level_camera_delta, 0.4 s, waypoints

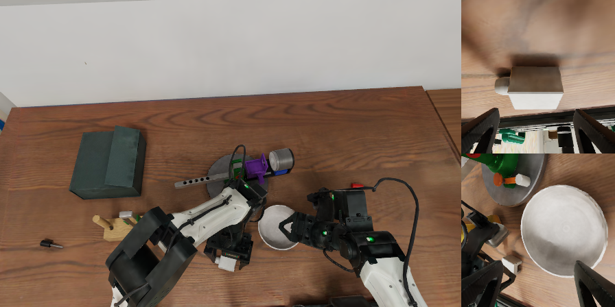R 156 698 166, -49 81 32, 83 55 -10, 65. L -13 772 97, -9 88 -47, 97 -3 -23, 68. Camera 819, -1 88 48, 100 1 0

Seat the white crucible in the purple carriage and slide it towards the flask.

R500500500500500500501 L496519486494502505499
